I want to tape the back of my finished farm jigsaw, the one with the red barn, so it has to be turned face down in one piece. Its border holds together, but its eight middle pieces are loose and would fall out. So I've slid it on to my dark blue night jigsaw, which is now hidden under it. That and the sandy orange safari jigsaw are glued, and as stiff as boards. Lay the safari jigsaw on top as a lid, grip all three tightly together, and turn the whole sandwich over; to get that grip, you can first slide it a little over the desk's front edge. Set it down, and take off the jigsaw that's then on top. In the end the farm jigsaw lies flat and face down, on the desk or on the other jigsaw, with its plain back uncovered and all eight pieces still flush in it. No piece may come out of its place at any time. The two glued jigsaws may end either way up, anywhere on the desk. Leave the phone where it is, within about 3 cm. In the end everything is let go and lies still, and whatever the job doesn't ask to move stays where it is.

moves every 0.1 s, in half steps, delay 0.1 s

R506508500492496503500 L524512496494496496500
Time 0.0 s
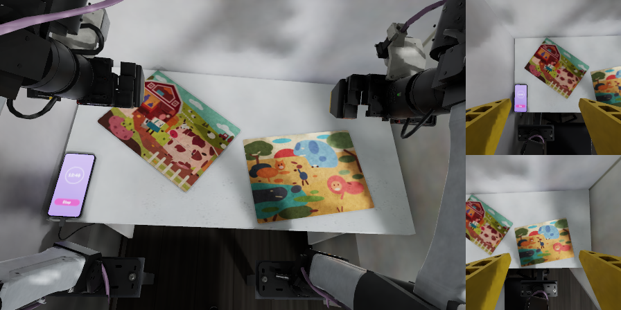C566 R571603321498588547600501501094 L460602320501588548600500499095

R512516499482492503500 L548524495485492493500
R528542500474488506500 L588546490481488491500
R538564497468482508500 L607562487479484491500
R544582493470482508500 L617570482481482491500
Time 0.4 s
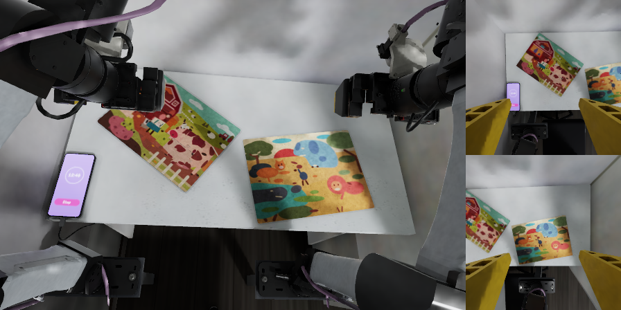C566 R575607322497592539600502502094 L471606320504590543600496498095

R541590491472480508500 L615576486485478493500
R538594493478480508500 L616578492490476495500
R540590501484480507500 L616580496492476495500
R541590507488482507500 L616582496494478494500
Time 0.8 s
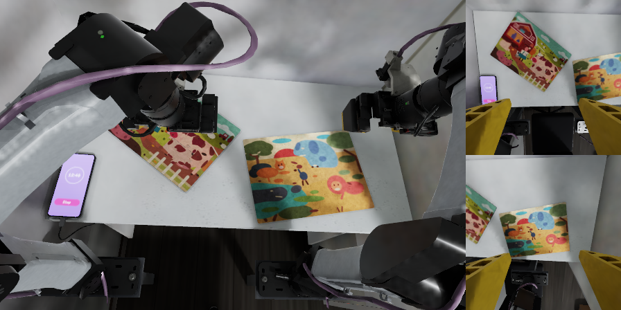C566 R584621320493597524600506506094 L492618316506594534600493501095

R541592509490484507500 L614584498494478494500
R537594511492484505500 L614586496496480494500
R537596509494486504500 L612590496496482496500
R533596510494488504500 L610594496496484496500
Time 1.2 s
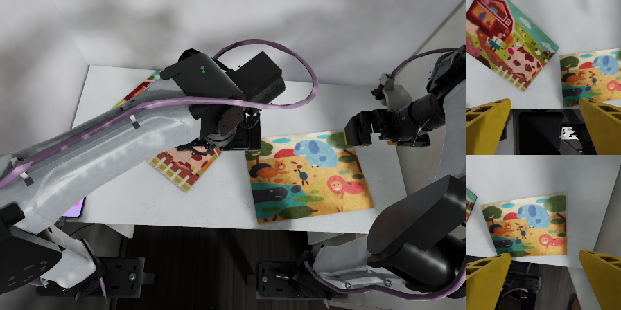C566 R591636320489598516599509510094 L512632314506595530599491507095

R533598508494488504500 L608598499496484496500
R529600508496490502500 L604600501498484494500
R524602506496490502500 L602600501499486492500
R518592505496492502500 L582592500499488492500
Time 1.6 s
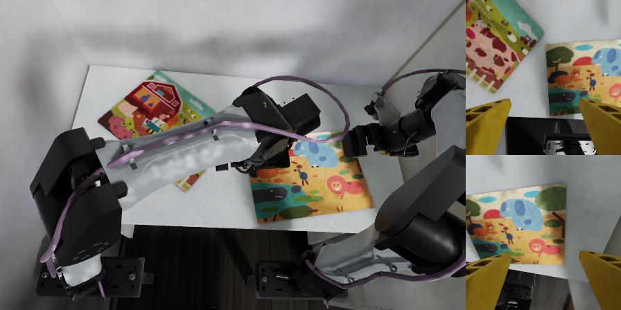C566 R596652321487598511598512513094 L529650312505596526599492511095

R516582505498492500500 L566586501499490492500
R510564503498494500500 L544568503500492494500
R506552500 L528560502500494496500
R502538498 L512550499
